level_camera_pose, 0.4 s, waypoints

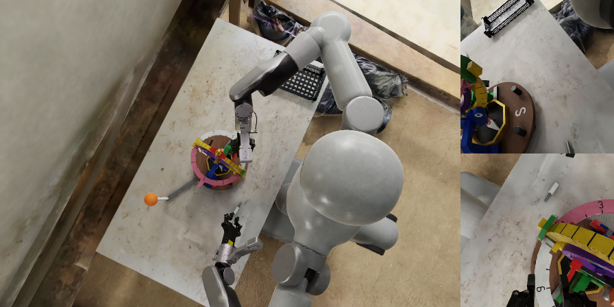R 46 1189 161, 2 85 -53, -100 0 -4, 28. L 13 1290 -90, 20 63 75, 64 49 -58, 24. Camera 1434, 0 99 13, 100 0 0
R512797290502585447400500496028 L503822228520563575564549442024

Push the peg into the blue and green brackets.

R512797290502585447400500496027 L498843221533570563581513443025
